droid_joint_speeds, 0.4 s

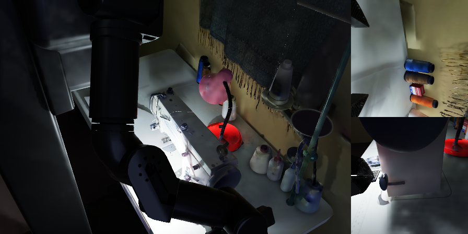R joints 23 -37 -11 -75 -19 53 75, 121 -354 90, 7 78 -62, -5 -62 -78, 0. L joints 42 6 23 -106 3 2 -33, 263 337 151, 79 -21 -58, -26 -97 1, 103. Camera -218 -821 1006, 36 63 -69, 87 -49 0

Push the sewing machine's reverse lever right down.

[-0.22, 0.08, 0.16, 0.37, 0.10, -0.22, 0.01, 1.00, 0.00, 0.00, 0.00, 0.00, 0.00, 0.00, 0.00, 0.00]
